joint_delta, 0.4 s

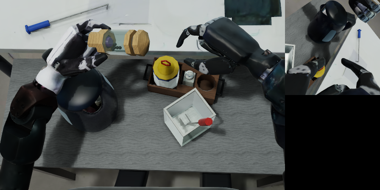R joints -35 -14 2 -18 -21 7 49, 444 -19 214, 2 77 -64, 70 44 56, 27, tips 0 100 167, -3 149 181, -10 98 117, -31 99 119, -48 100 120. L joints -25 26 -8 -9 -48 12 -16, 431 127 281, -20 -90 40, 96 -11 24, 41, tips -8 106 159, -6 171 167, 8 110 110, 33 113 109, 41 115 111. Camera 148 -3 849, 31 9 -95, 5 -100 -8

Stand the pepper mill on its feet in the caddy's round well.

R500560442440574485439506t500500500i500499500 L500500500500500500500459t500500500i500500500m500500500
